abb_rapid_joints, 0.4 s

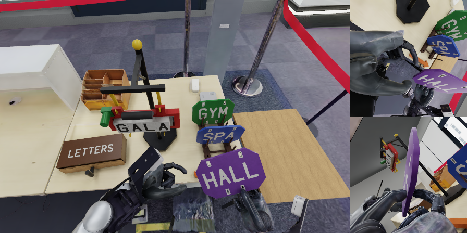R joints 17 -2 5 -86 -38 10 -19, 314 -218 144, 57 70 42, 75 -24 -61, 8, tips 71 117 114, 58 128 125, 38 110 68, 21 117 74, -1 120 70. L joints -14 -3 -38 -81 14 -5 18, 340 -49 168, -18 -98 -7, -84 11 52, 45, tips 55 -91 137, 44 -152 138, 17 -115 74, -1 -124 83, -22 -128 77. Camera 227 -36 638, 58 0 -82, -4 -100 -3
T_ROB_R: MoveAbsJ [17.0,-1.8,5.3,-85.7,-37.8,9.7,-19.4], vmax, fine, tool0;
T_ROB_R: g_MoveTo 7.6;
T_ROB_R: Set_thumb [71.1,117.1,114.3];
T_ROB_R: Set_index [58.2,127.8,124.9];
T_ROB_R: Set_middle [37.6,110.2,68.0];
T_ROB_R: Set_ring [20.6,116.6,74.0];
T_ROB_R: Set_little [-0.9,119.9,69.7];
T_ROB_L: MoveAbsJ [-14.2,-2.7,-37.9,-80.8,14.1,-5.2,18.5], vmax, fine, tool0;
T_ROB_L: g_MoveTo 44.7;
T_ROB_L: Set_thumb [54.6,-90.6,137.2];
T_ROB_L: Set_index [43.8,-151.6,138.1];
T_ROB_L: Set_middle [16.9,-115.4,74.3];
T_ROB_L: Set_ring [-0.8,-124.4,83.5];
T_ROB_L: Set_little [-22.3,-127.9,77.2];

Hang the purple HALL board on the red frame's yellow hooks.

T_ROB_R: g_MoveTo 0.0;
T_ROB_R: Set_thumb [71.1,116.8,114.6];
T_ROB_L: MoveAbsJ [-14.5,-3.7,-38.1,-79.3,17.3,-2.8,19.7], vmax, fine, tool0;
T_ROB_L: g_MoveTo 43.4;
T_ROB_L: Set_thumb [54.6,-90.3,137.3];
T_ROB_L: Set_index [43.7,-151.0,137.9];
T_ROB_L: Set_ring [-0.8,-124.4,83.4];
